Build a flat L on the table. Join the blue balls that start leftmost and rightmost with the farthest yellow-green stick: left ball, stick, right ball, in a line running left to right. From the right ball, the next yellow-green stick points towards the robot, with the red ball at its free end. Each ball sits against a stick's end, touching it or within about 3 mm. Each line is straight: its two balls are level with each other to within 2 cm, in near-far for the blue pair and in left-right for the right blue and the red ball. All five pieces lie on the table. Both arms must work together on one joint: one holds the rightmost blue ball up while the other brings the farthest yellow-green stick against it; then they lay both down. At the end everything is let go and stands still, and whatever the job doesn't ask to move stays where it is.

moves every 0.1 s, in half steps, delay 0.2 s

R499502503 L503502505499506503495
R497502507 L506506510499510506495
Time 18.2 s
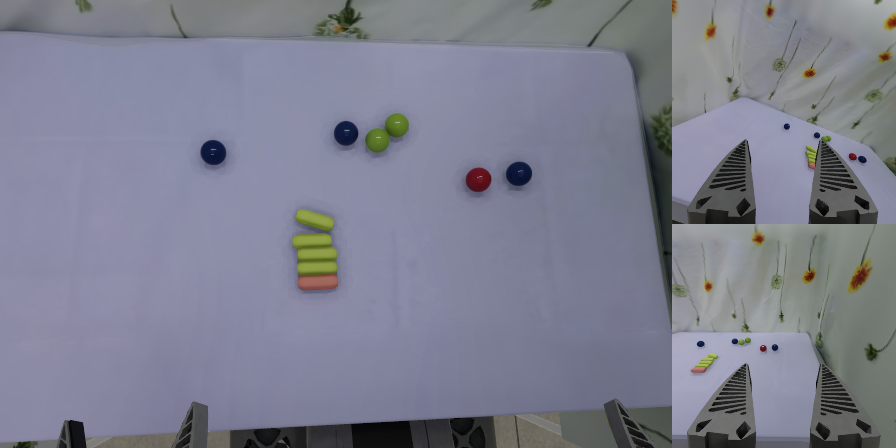C578 R579613233496542591600498505119e569570070 L454614231498532595592463514119e473573067

R497506514497498499491 L517510525498520508491e418538515
R495508519497498499491 L523516533497530514494e388550528
R494506529499496498491 L527518540495536519492
R493508535497496499500 L530516541496538517495
R490512541497496499493 L528514542496538517492
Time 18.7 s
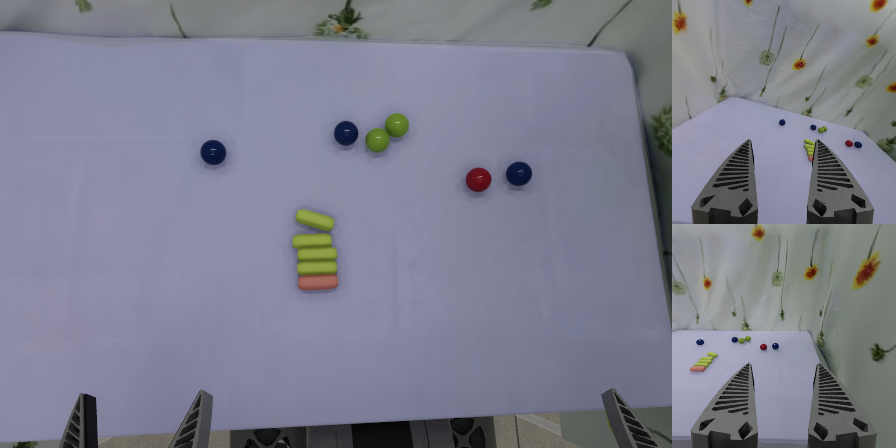C578 R579615236495544590600498506107e570577074 L457618235513536592596473497105e458580073

R486510546497494499495 L526516543496536517494
R486514551497494499493 L526516543497536518491
R487512552497494499495 L523516542497538518494e387508583
R486512551496494498493e529566574 L520516540495536519492e388496590
R487512552496494498495e529560578 L520518540495536519494
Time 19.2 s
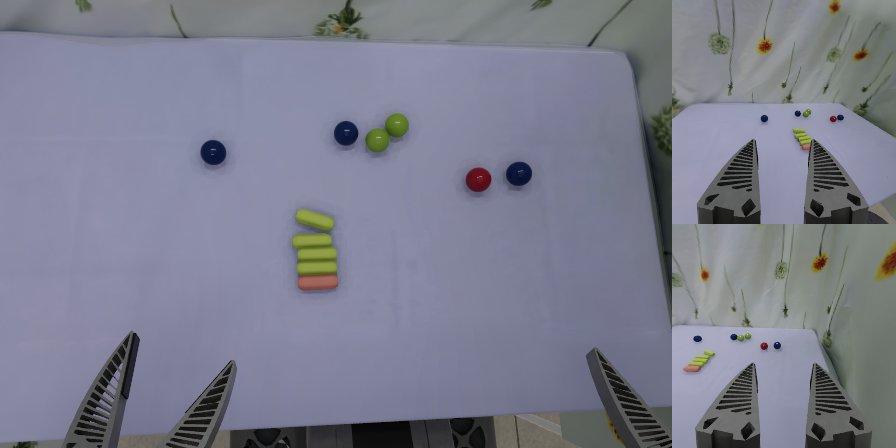C578 R576620246492548588599497510095e574592087 L463623245536543583593486467091e433588091

R490514553496494498492 L520518540495538519491
R490512553496494498495 L520518540495536519494
R487512552494494499493 L514514543496536521492
R485512552496492500495 L514514543498536520495
R482512551497492499492 L511512545498536520492
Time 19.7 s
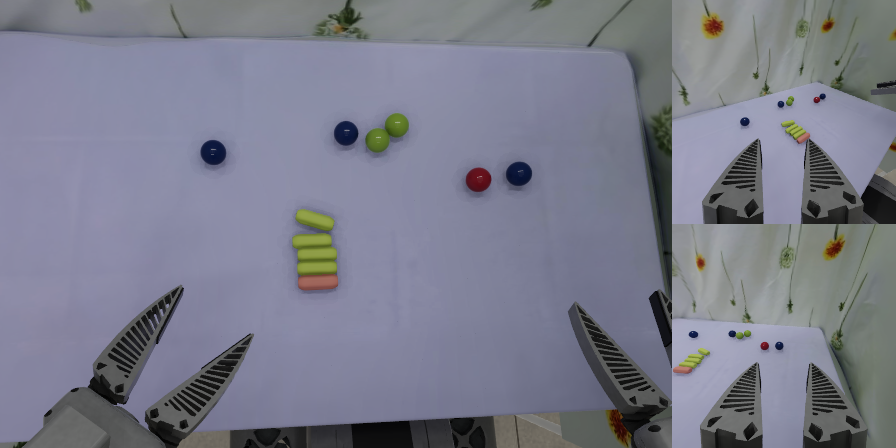C578 R574625258489553584599496515083e579605105 L469629252553554565579496439076e410583114

R485514552497494499495 L511512545498536520494
R484514550494494499493 L509508549499534522491
R484514550494494499495 L507506550499534522494
R482512551497492499493 L504502552499534522492
R482514551496492500495 L502498557501534521494
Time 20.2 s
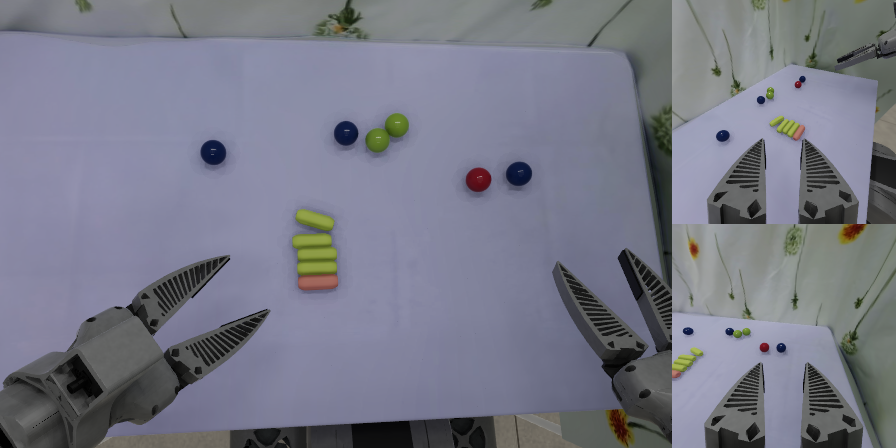C578 R571630270486556581598495520070e582611123 L474636260561566543555503417062e400571141

R484514550494494499492 L503492562503534520491
R484512550494494499495 L504488563503534517494
R485512549497494499493e522502562 L509486565503534517492
R484514550497492499495e523498561 L516490561500534516495
R492514552496494498495 L520490560500534516492e542462610
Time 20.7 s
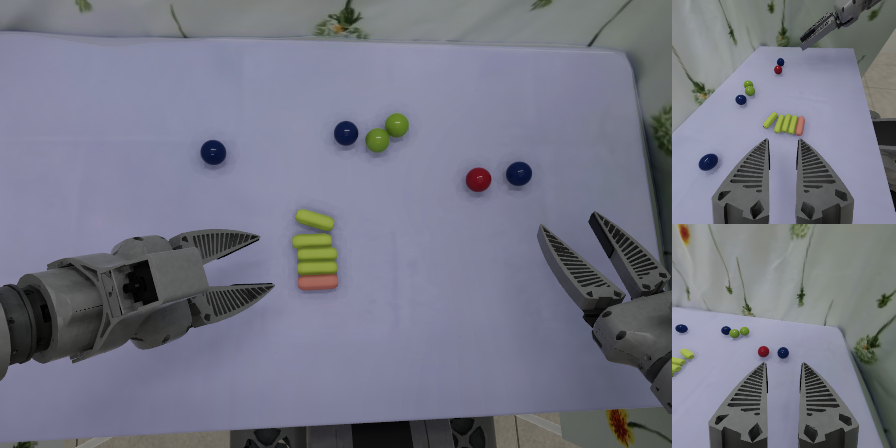C578 R567635281482560578597497526057e585613139 L476643268559578520525506403047e402562169

R488510550496494498500 L522492559502534515494e548454609
R488508542496494498500 L513484563502534515491
R492506533 L515488552501530513494
R493504523497498499500 L514488543504522510500
R492502517 L510484536502516508500
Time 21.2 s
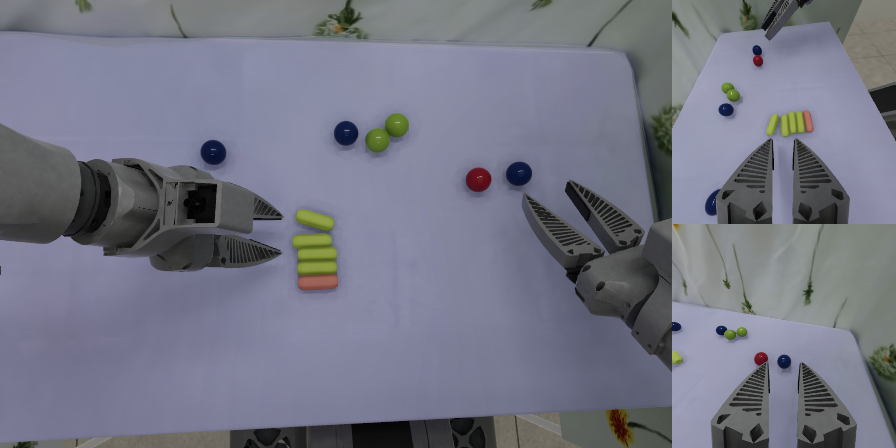C578 R566639292480563575595496530053e589612151 L480647279550587499492504400033e415553195

R494502513e515496517 L510492527500516507500
R494504509498496501500e517496513 L510490527500514504500
R502500511 L510488524502512503500
R499498510 L509492518500510504500
R500498507 L507492512499506503500
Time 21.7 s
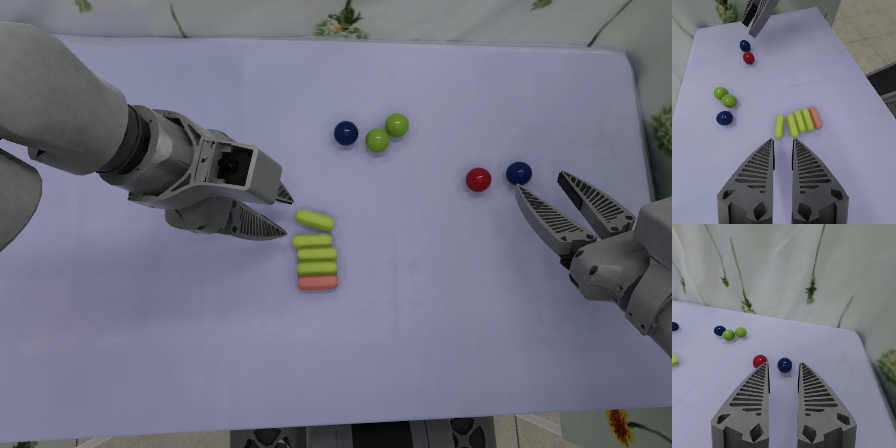C578 R564640294478564573595497531053e590611154 L482647283545589493481502402033e425545206

R497500507 L506492513501506502500
R495500508 L505498511500508504500
R495500508 L506498510500510504500
R499498506e511496507 L506492510
R499498503e513496506 L504492507
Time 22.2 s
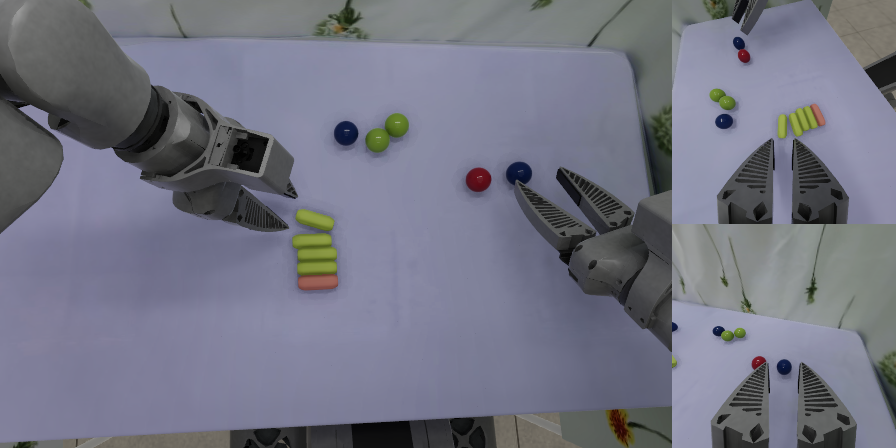C578 R564640295478564573595497531053e590611156 L483648285541591490475500403033e433541211

hold
R497498502
R496498500
hold
hold
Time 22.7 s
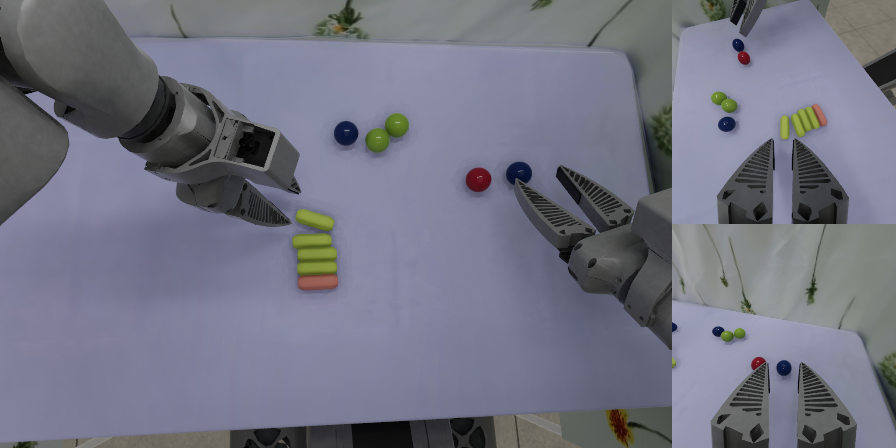C578 R564640296478564573595496531053e592611156 L483647286541591490474501404033e435539213

hold
R498500501 L500504500
R498502501 L501510502
R498504504 L503516501502498499500
R499508506 L504522500
R500510507 L502524499e508494505
R501512509e512496504 L503522501e513492506
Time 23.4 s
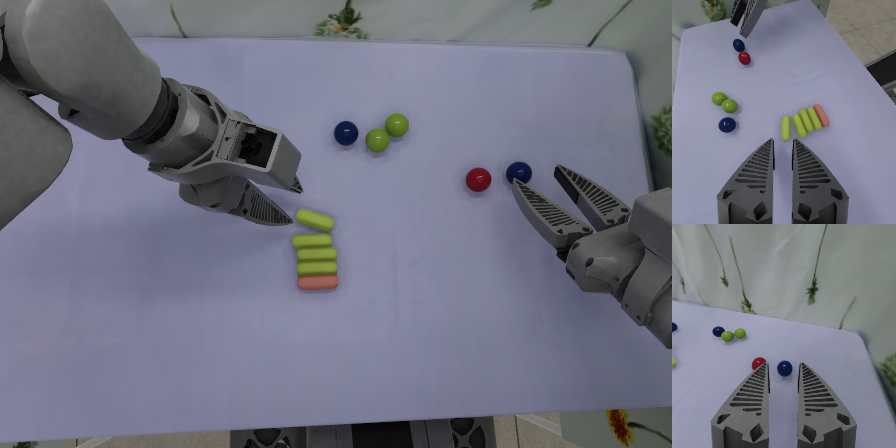C578 R564641296478564573595497532053e592611156 L484649287542590491474502403033e436540213

R499516510e513496506 L506506510
R502516511 L509512506
R501510506 L506512501
R501510506 L508510498e504490502
R499514510 L513506499e504486502
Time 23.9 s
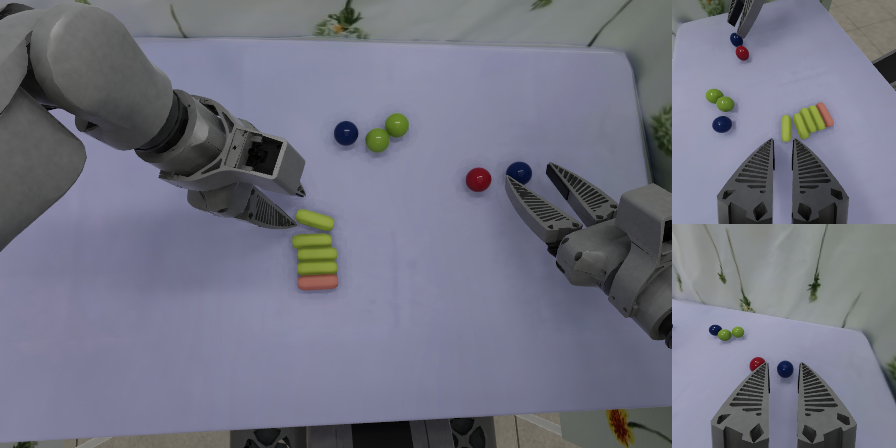C578 R563644298478564573595497532053e593610157 L485653287541591491474502403033e439540214

R500510507 L514494508
R502510508 L515496505
R502514511 L517500501
R502516511e510496508 L520500502
R501512509e511496507 L520500502e508486505
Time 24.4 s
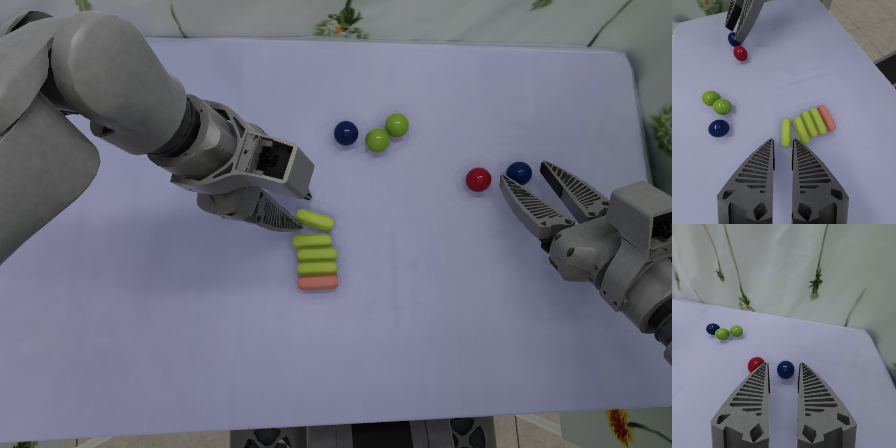C578 R562647300478564573595497532053e593610157 L488654286541591490474502403033e440539215

R504506507 L513502502e508484505
R500504504 L511494507
R499504503 L515496505
R500506504 L515500502
R500504504 L513502502
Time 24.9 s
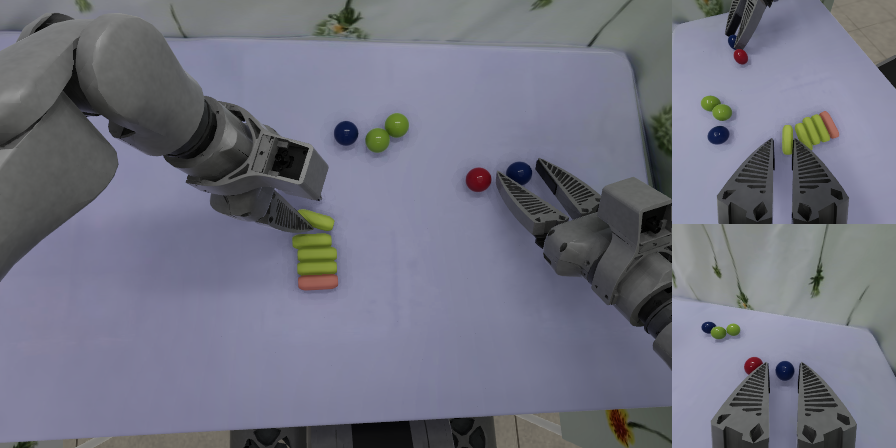C578 R562649301478564573595496532053e594610158 L491654286541591491474502403033e442538215

R501504502 L511504503
R501502502499500498473 L507504500502500499477e506488501
R501502502499500498473 L503504501502498499477e504486502
R503502501499500498490 L502492508503500501491
R504504500500500500494 L501494506502500499494
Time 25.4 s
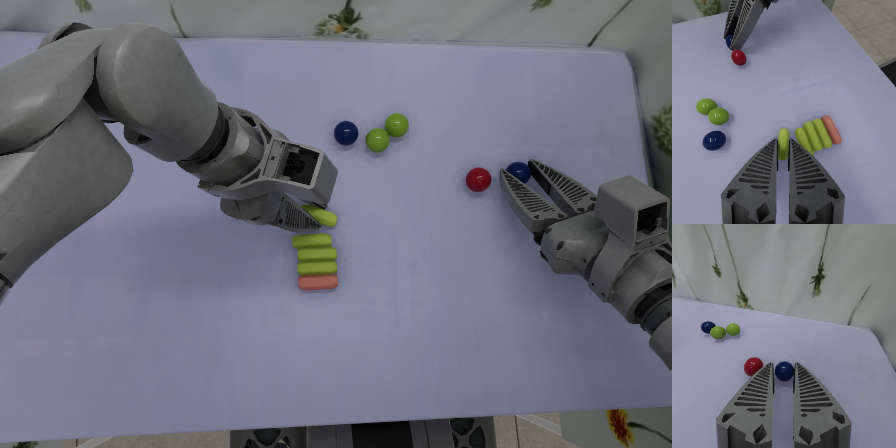C578 R561649302478564573595496532033e594610158 L493655286541591491475502403016e444537216

R504504500500500500494 L502500503502500499494
R502502499500500500494 L501500502500500500494
R501502497500500500504
hold
hold
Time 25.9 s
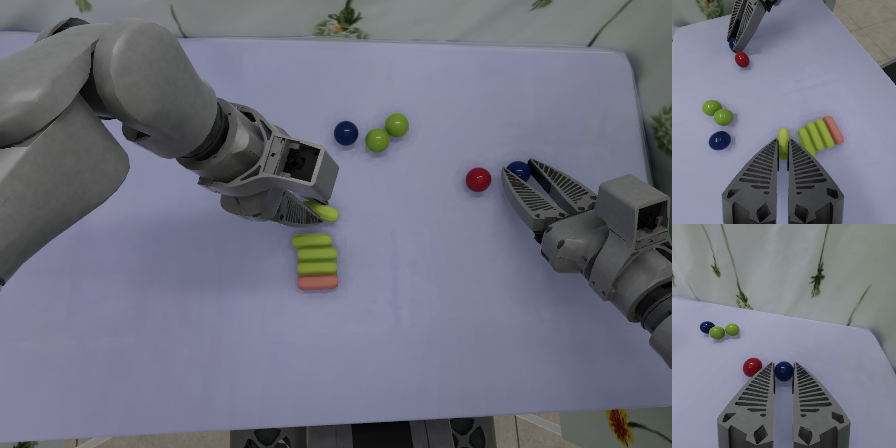C578 R562650302478564573595496532033e594610158 L493654287541591491474503403016e444536216

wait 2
R499492498 L499492498
R500482500 L499484498
R496456500 L492468502
R488432503500498500500 L486456504500498500490
R464434503503494501500 L479462504502494499490
